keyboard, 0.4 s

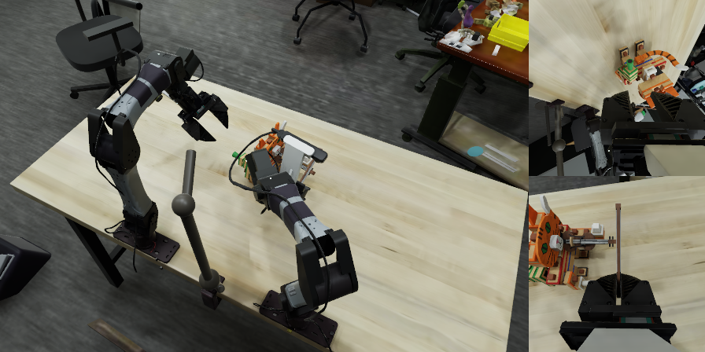R 99 908 702, 46 65 60, 80 0 -60, 8. L -135 844 859, 54 84 -4, 68 -40 62, 48. Camera 1064, 0 78 63, 100 0 0

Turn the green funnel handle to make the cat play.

R> x8 L> d11 f37 w6 k3 q2 j1 z3
